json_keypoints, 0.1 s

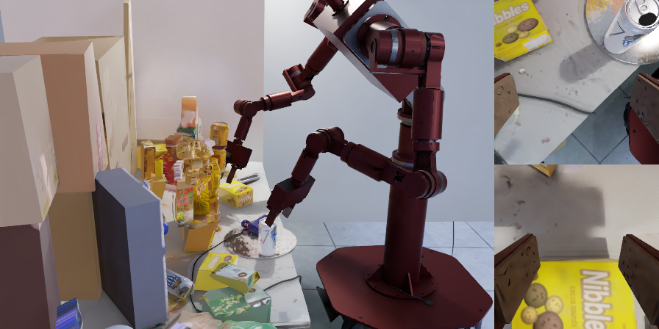R 407 -319 113, 37 23 -90, 55 -84 1, 51. L 286 240 201, 30 -30 -90, -72 -70 -1, 74. Camera 537 1776 934, -10 -93 -34, -99 10 0
{"right": {"points": [362.1, -347.4, 220.4, 387.7, -289.7, 112.4, 426.4, -348.9, 113.0]}, "left": {"points": [249.8, 275.9, 309.3, 252.6, 207.0, 200.4, 320.0, 272.5, 201.3]}}

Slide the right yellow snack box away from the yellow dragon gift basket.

{"right": {"points": [371.1, -334.5, 213.6, 396.0, -276.7, 105.5, 434.3, -335.9, 105.7]}, "left": {"points": [249.8, 275.8, 309.5, 252.9, 207.0, 200.6, 319.9, 272.2, 201.5]}}
